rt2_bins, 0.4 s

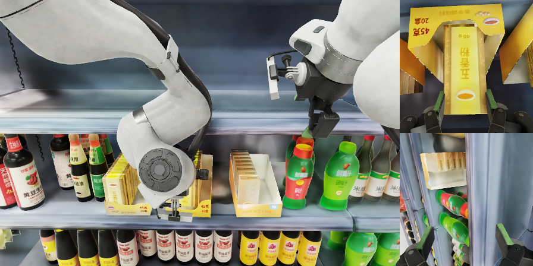R 441 -200 352, 64 0 -77, 77 -1 64, 86. L 537 74 141, 84 -5 -54, 7 100 1, 56. Camera -74 27 520, 93 1 -37, 1 -100 0

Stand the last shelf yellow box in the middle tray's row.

0 128 128 128 128 128 128 0 129 128 119 128 128 129 127
